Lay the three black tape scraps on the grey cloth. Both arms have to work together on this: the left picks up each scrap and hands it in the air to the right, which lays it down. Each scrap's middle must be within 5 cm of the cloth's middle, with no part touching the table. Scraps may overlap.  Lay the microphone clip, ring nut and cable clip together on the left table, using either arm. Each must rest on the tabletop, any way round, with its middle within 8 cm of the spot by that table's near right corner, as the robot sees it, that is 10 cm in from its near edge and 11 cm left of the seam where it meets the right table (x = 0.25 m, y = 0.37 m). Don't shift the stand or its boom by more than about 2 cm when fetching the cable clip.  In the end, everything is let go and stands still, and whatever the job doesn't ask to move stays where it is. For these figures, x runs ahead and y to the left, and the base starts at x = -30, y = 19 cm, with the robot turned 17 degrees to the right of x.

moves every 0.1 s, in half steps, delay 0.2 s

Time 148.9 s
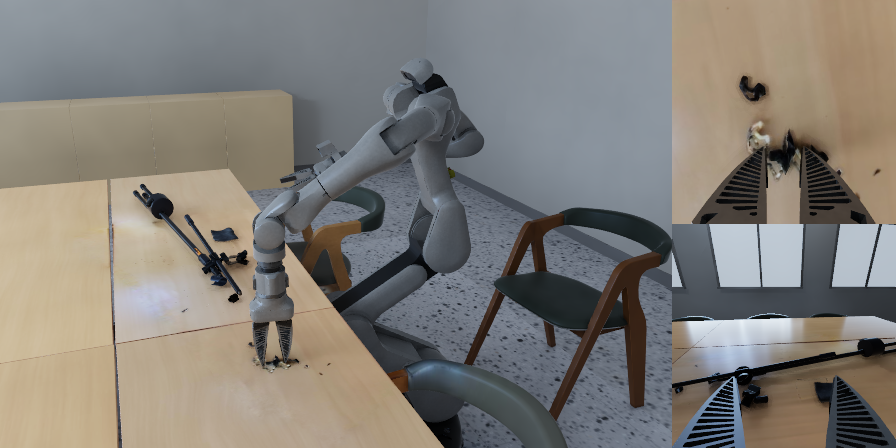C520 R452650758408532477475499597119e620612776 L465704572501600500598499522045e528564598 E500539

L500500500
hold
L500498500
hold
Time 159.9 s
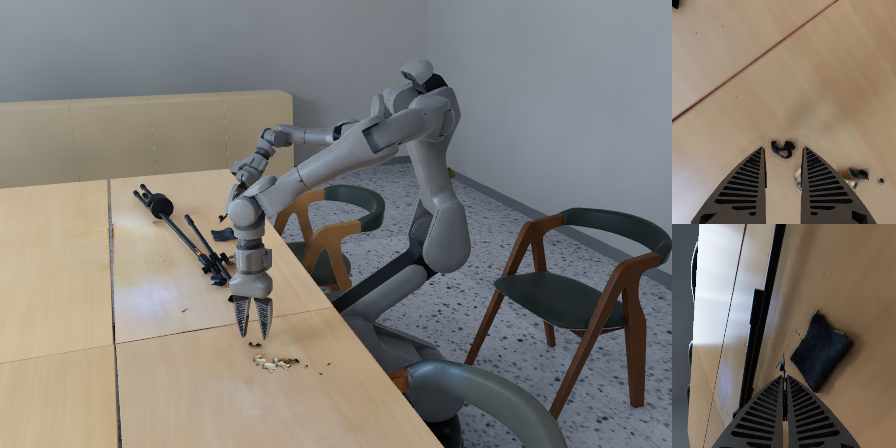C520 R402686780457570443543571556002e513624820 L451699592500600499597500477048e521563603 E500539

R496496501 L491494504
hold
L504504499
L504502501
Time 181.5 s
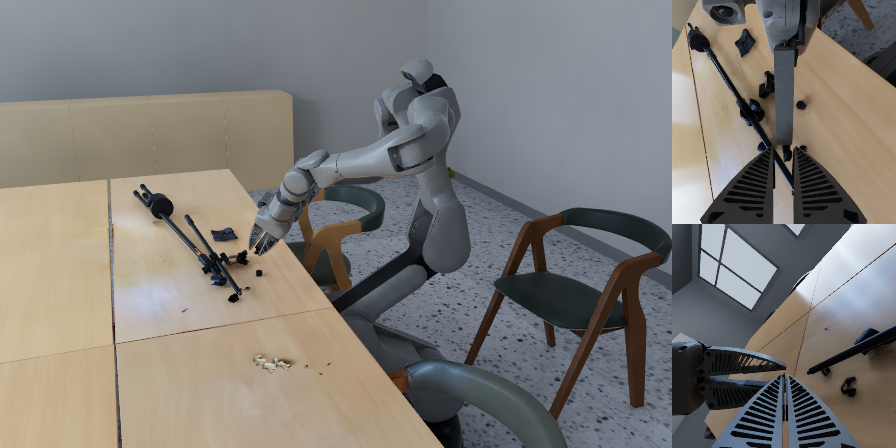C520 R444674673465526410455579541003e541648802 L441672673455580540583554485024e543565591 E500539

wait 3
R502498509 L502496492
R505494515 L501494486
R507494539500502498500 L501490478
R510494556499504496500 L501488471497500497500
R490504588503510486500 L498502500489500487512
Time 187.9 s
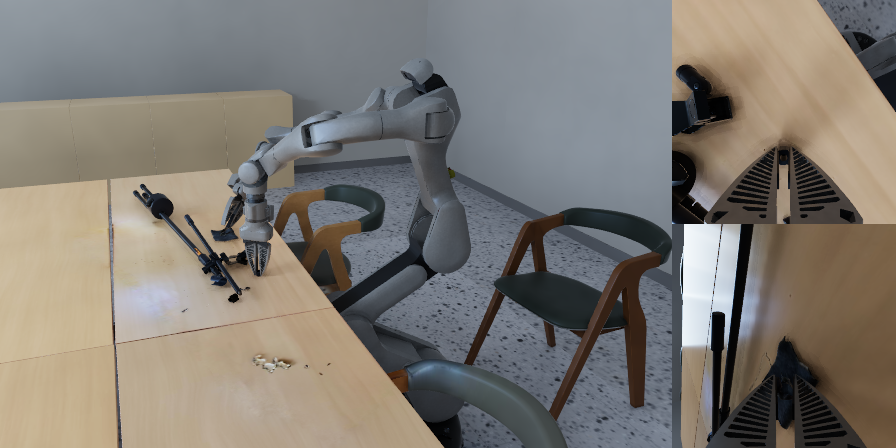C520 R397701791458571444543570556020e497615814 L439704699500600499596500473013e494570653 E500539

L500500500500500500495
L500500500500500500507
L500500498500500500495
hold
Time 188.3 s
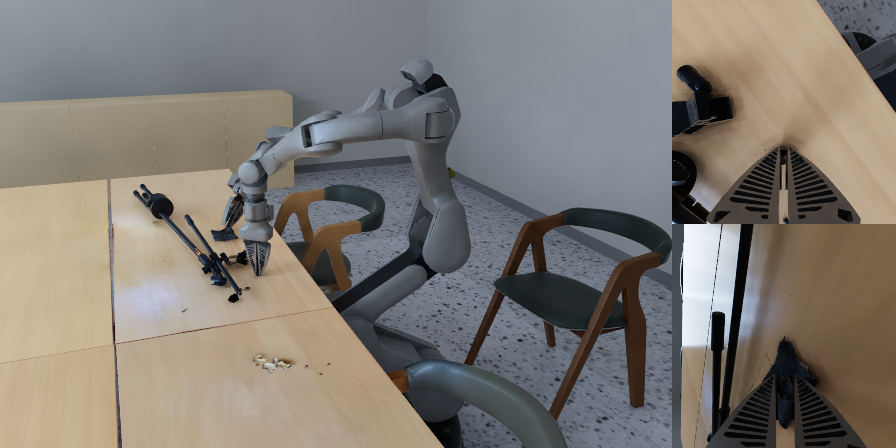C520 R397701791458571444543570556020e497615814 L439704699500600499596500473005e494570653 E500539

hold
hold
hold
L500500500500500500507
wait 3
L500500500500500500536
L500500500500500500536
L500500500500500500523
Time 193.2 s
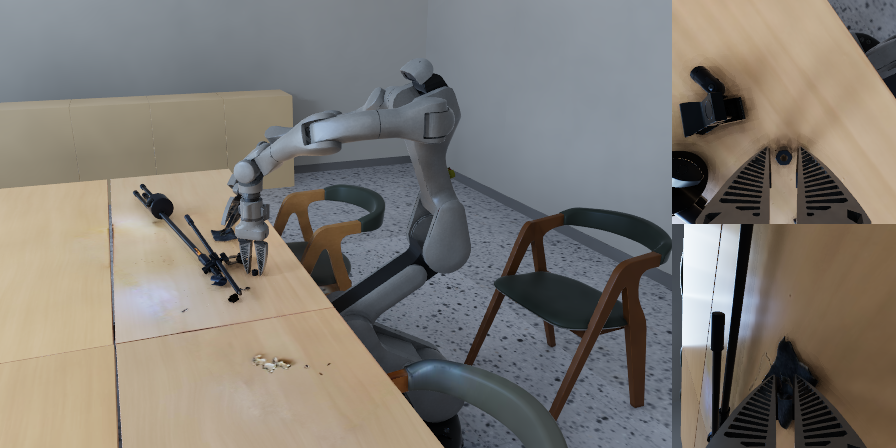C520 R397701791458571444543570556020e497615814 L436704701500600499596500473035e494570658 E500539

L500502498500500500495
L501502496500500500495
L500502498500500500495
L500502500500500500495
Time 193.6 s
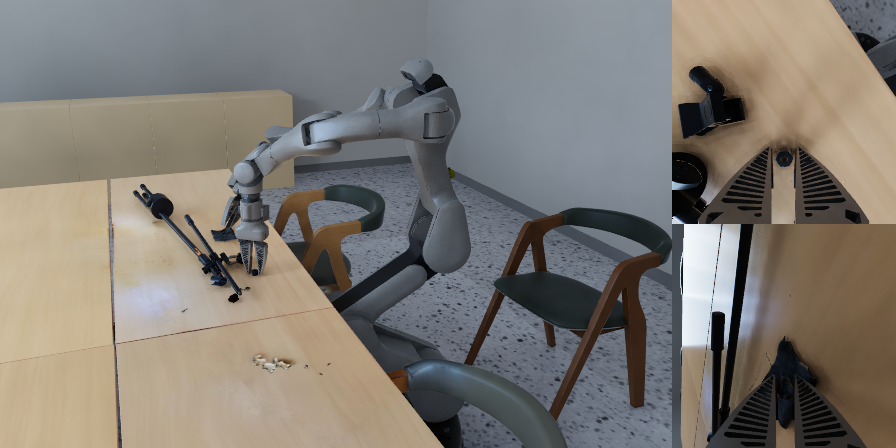C520 R397701791458571444543570556020e497615814 L436704701500600499596499473029e494571659 E500539

L500500500500500500495
L498500500500500500495
L498500500500500500495
L498500500500500500495
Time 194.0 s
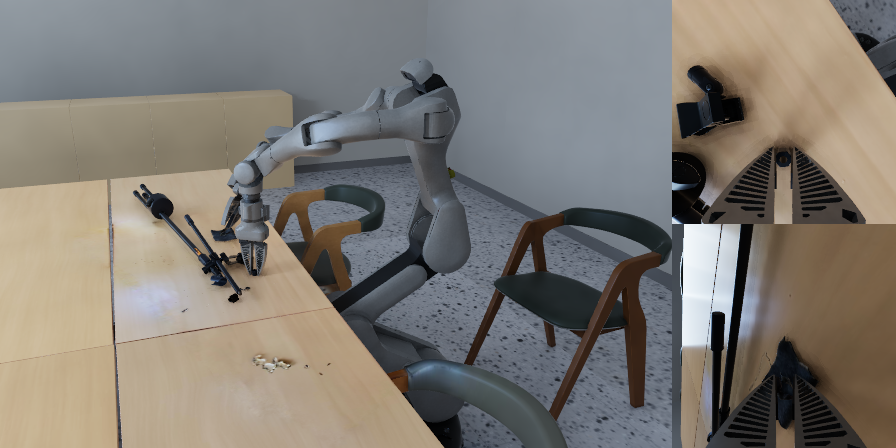C520 R397701791458571444543570556020e497615814 L436705701500600499596499474019e494571658 E500539

L500500500500500500495
L500500500500500500495
L500500500500500500495
L500500500500500500507
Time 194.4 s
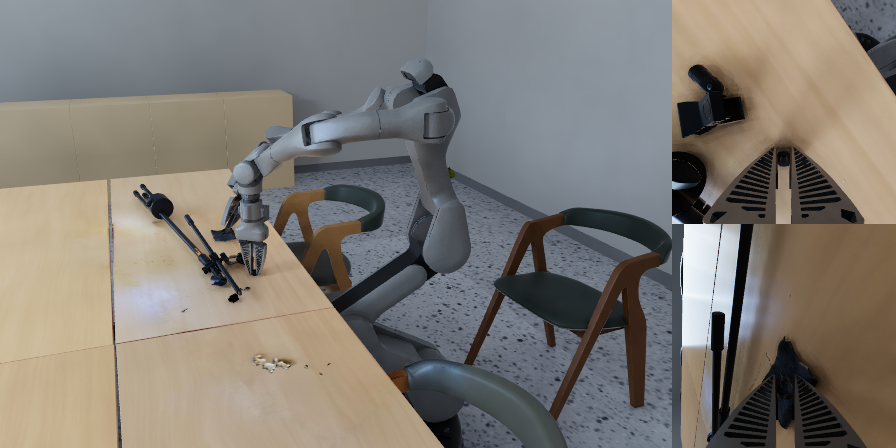C520 R397701791458571444543570556020e497615814 L436705700500600499596499474017e494571658 E500539

hold
hold
hold
L500486500
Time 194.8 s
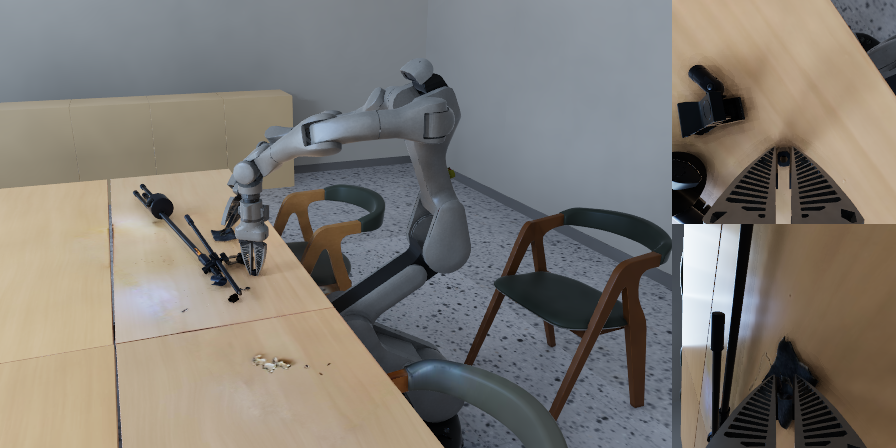C520 R397701791458571444543570556020e497615814 L436705701500600499596499474017e494571658 E500539

L500472500
L502450490
L506436483
L522452441
L537474402
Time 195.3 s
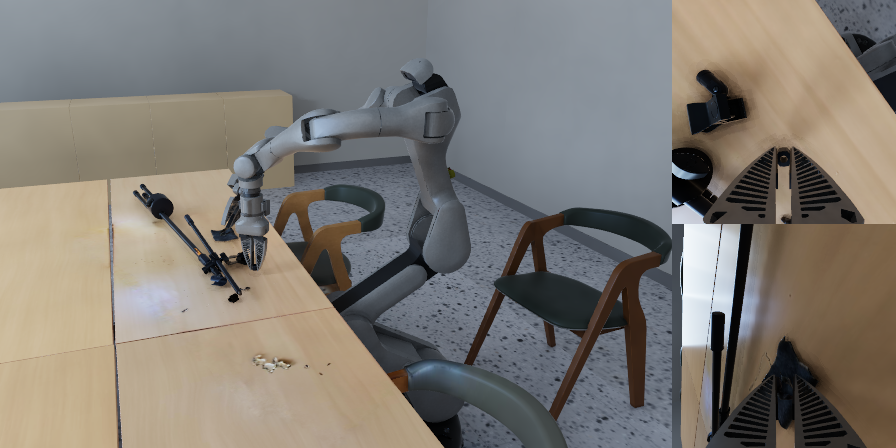C520 R397701791458571444543570556020e497615814 L437698700501600499596499473017e494566655 E500539

L548488374
L549490368
L550492366
L549492368
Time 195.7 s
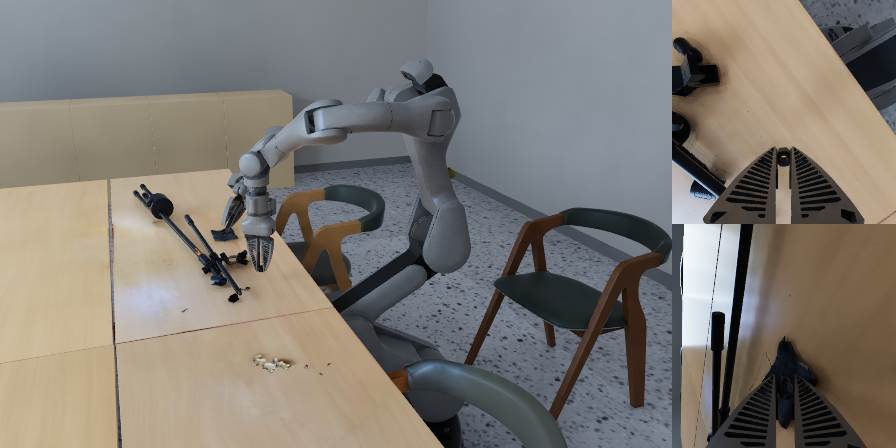C520 R397701791458571444543570556020e497615814 L445694681501600499596499473017e499558637 E500539

L551492370
L549490372e579492397
L548490374e586498403
L557496370
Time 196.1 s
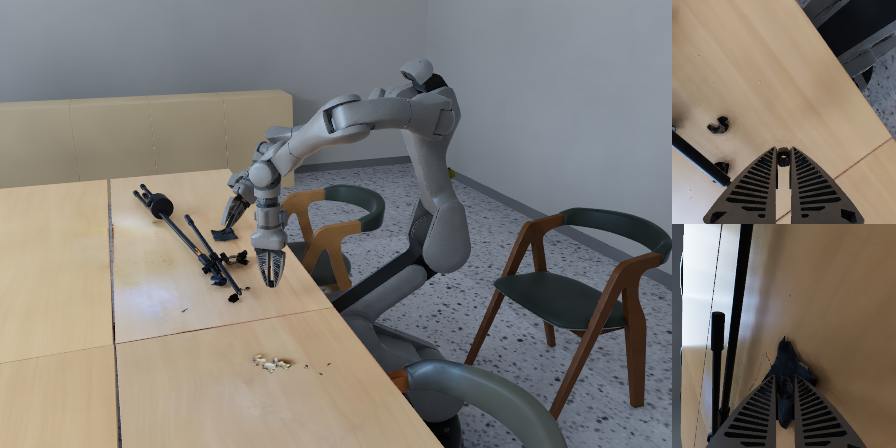C520 R397701791458571444543570556020e497615814 L456694654501600498596499473017e511553617 E500539

L554494373
L550490374
L545498387
L538504400
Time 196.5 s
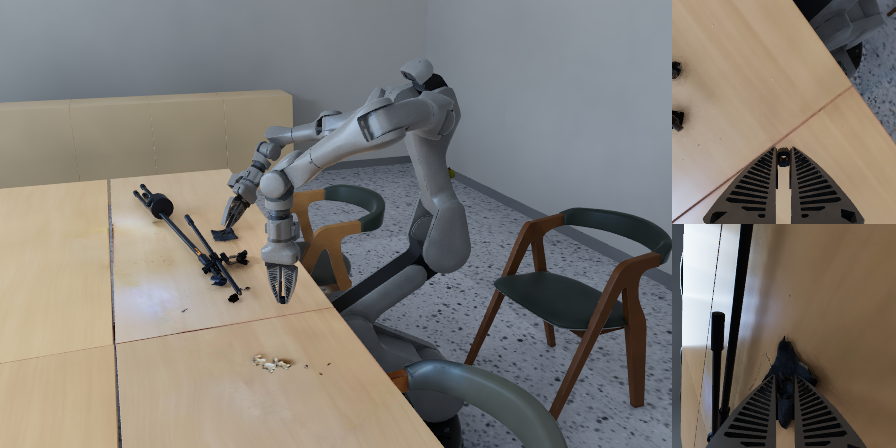C520 R397701791458571444543570556020e497615814 L467694628501600498596498473017e527553601 E500539

L523524438
L509540469
L506544491
L507538497
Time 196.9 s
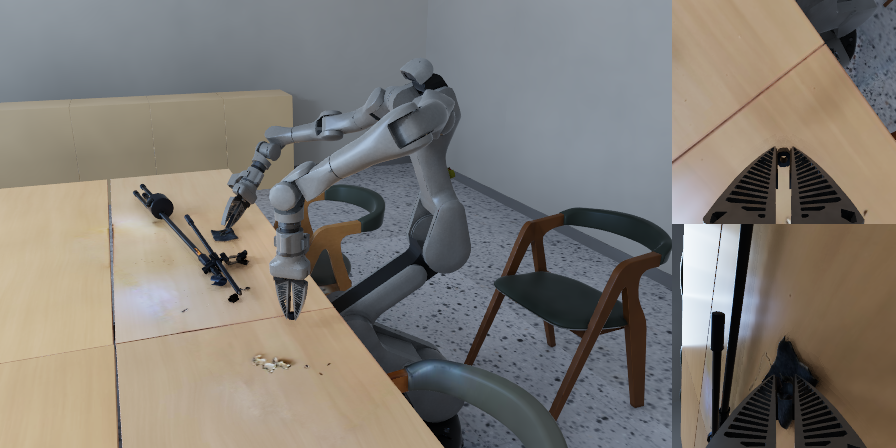C520 R397701791458571444543570556020e497615814 L473696612500600499596499474017e539555594 E500539

L502526500
L502518499
L500510500500502500520
L498504500500500500520
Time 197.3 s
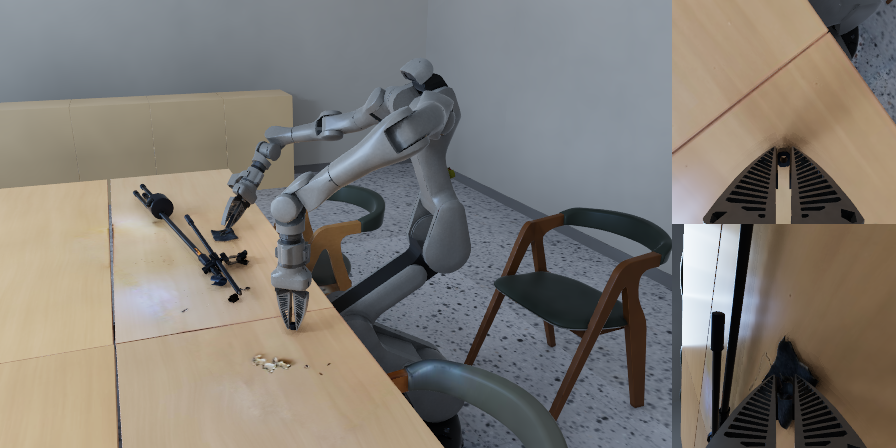C520 R397701791458571444543570556020e497615814 L474702611501600499596499474017e537558594 E500539

L498502500500500500513
hold
hold
hold
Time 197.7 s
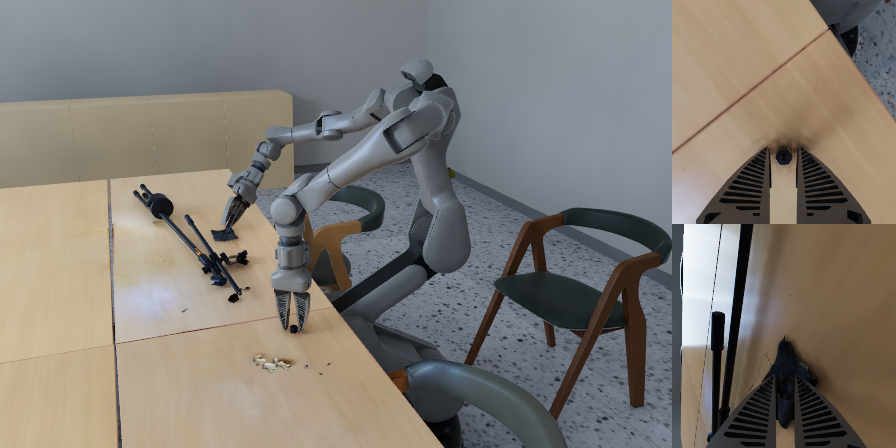C520 R397701791458571444543570556020e497615814 L474704611501600499596499473035e536558595 E500539

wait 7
L502492500
L500484500
L500462500
L500446502
L490440516500488500500
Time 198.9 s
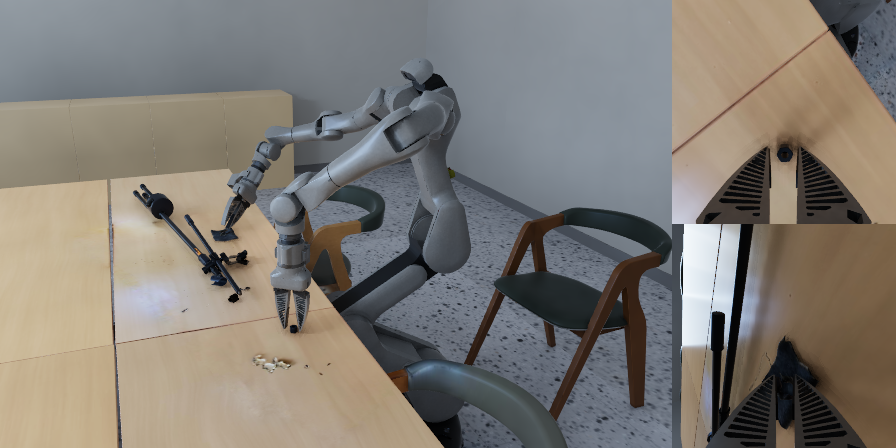C520 R397701791458571444543570556020e497615814 L474701610501600499596499473035e537557595 E500539

L481442526500478500500
L464460549498456501507
L453480569498440501507
L453498577497432497500
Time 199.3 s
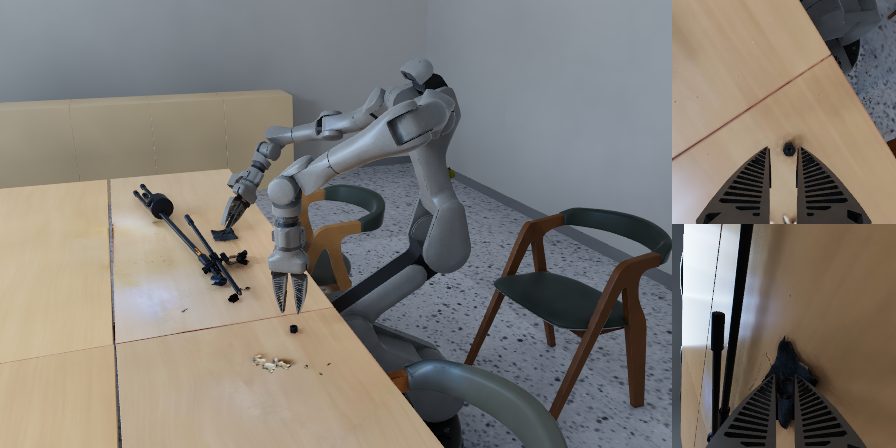C520 R397701791458571444543570556020e497615814 L471691615501600500599499486037e537553595 E500539

L457506578497430495500
L459510577497430497500
L461514577497428497500
L466516576497428495500
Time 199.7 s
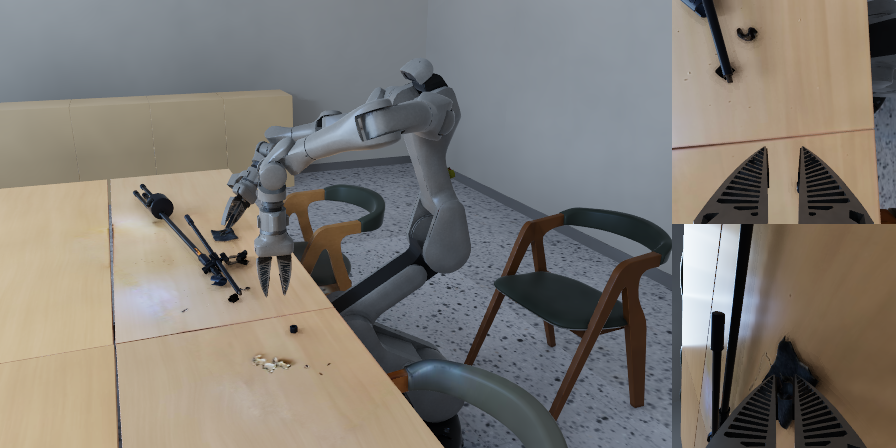C520 R397701791458571444543570556020e497615814 L459687632500600501594500534041e523554603 E500539

L472520576498428491500
L478524577498428489500
L442502589497420497500e424492616
L427492602496410499500e426486633
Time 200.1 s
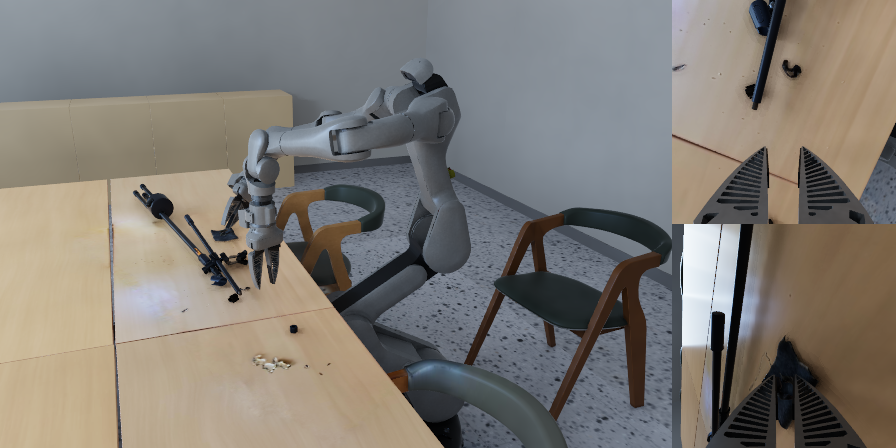C520 R397701791458571444543570556020e497615814 L452689647501600502569498572041e511563614 E500539

L416488614496400501500e429486644
L411488609494398501500e438488644
L411490598492398500500e447496640
L420496578492412500500e459504622
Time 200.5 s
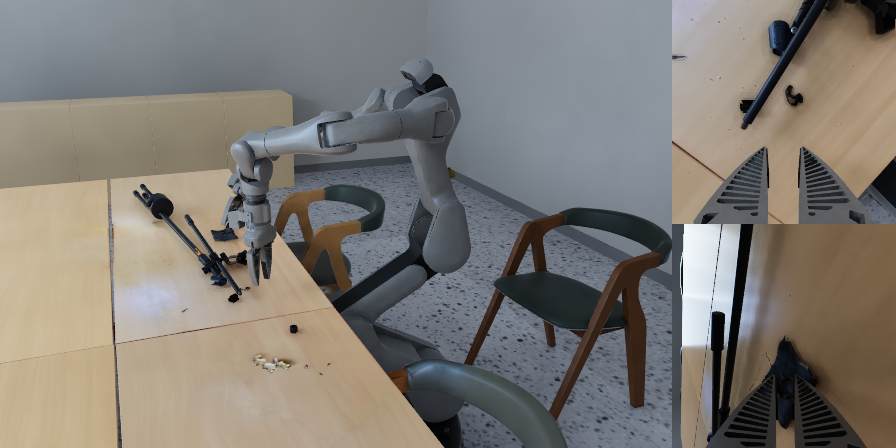C520 R397701791458571444543570556020e497615814 L447691660502600504543495590041e502563627 E500539

L435504557492428500500e470512600
L456516531492454500500e482516570
L477526511495486503500
L499534504
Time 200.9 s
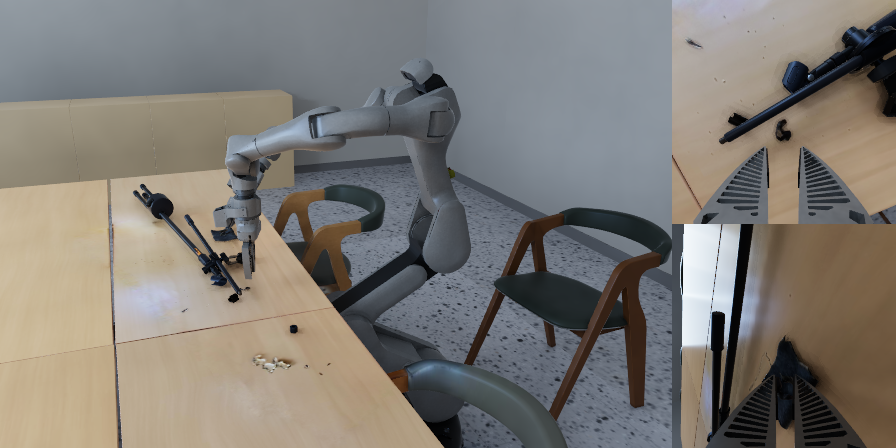C520 R397701791458571444543570556020e497615814 L437693672502600502500498600041e496564643 E500539

L500536498
L501522496
L501510496
L499502498
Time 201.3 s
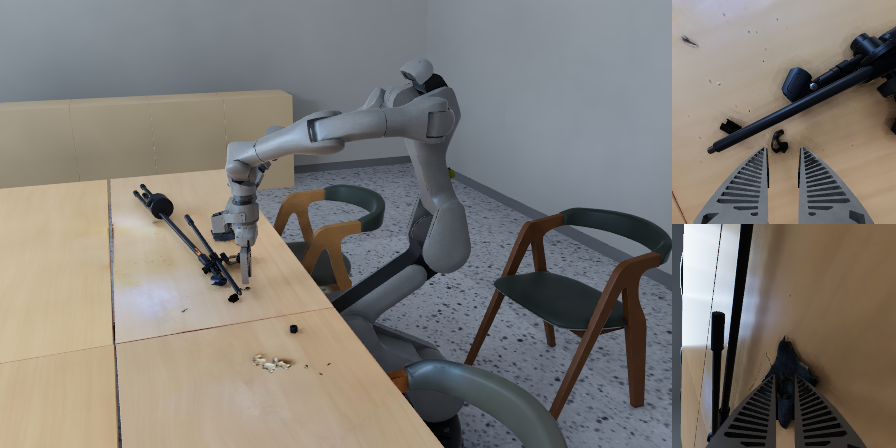C520 R397701791458571444543570556020e497615814 L436698673501600501496499600041e495567647 E500539

hold
hold
L501500496
hold
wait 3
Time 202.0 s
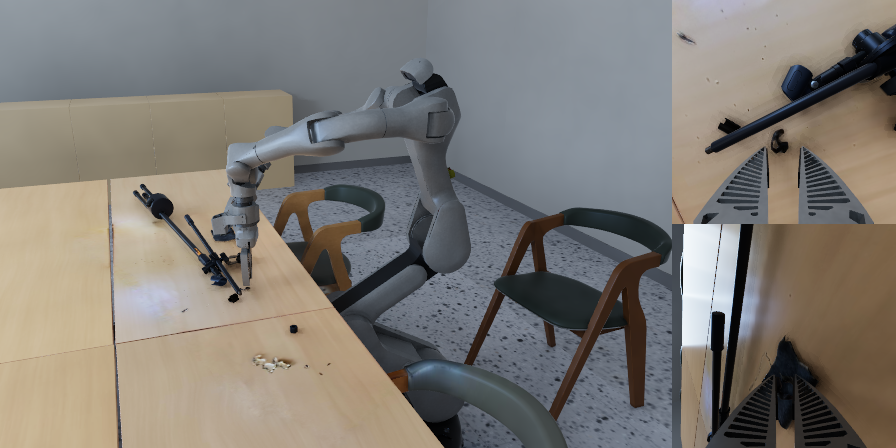C520 R397701791458571444543570556020e497615814 L436699673501600501497499600041e495568647 E500539

hold
L499504498500496500500
L499508496500492500500
L501514496500486498500
L504520499500484498500
L504522499500488500500
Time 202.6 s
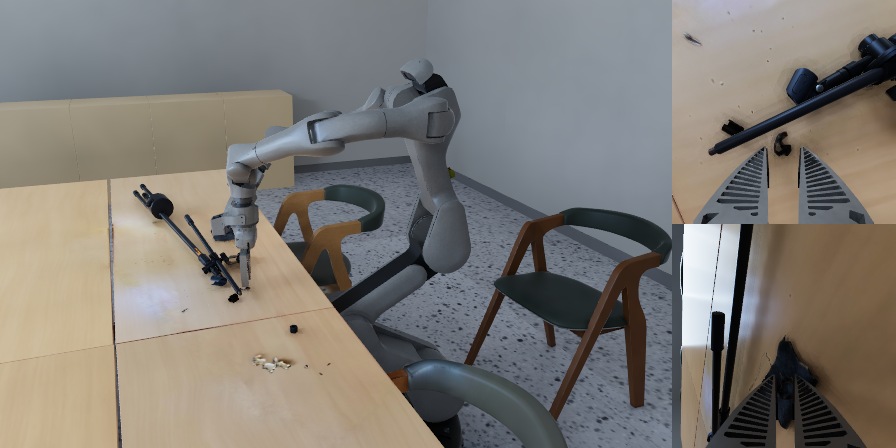C520 R397701791458571444543570556020e497615814 L435699672500600501493499600041e495568646 E500539

L505522503502494499500
L505514503
L505506503
L503502503
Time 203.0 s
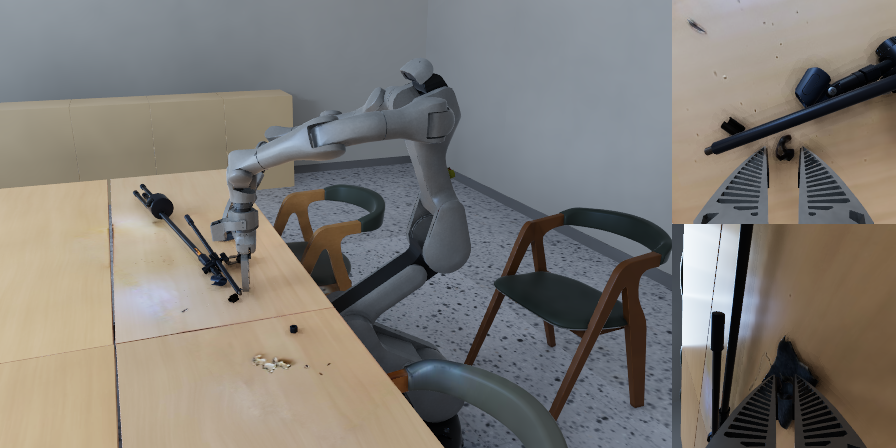C520 R397701791458571444543570556020e497615814 L435703671500600501486499599041e495570646 E500539

L503502503
L503500503
hold
hold
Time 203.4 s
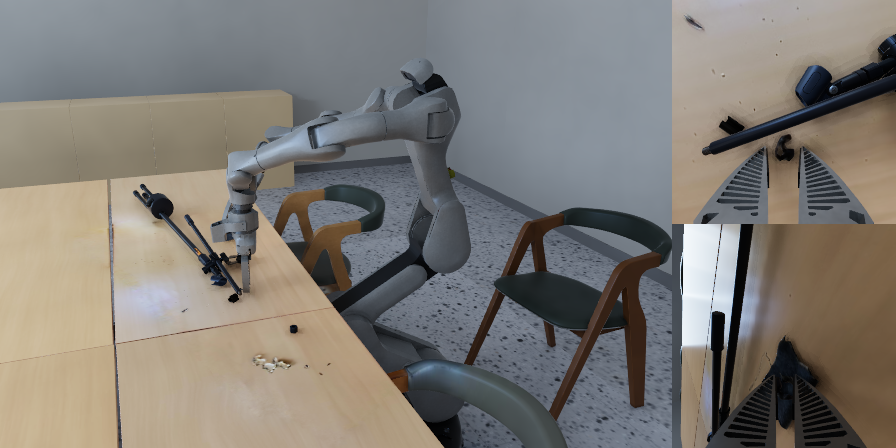C520 R397701791458571444543570556020e497615814 L435704672501600501486499599041e495571647 E500539

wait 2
L500502502
L501504504
L501506502
L500508502
L498506501500500502495
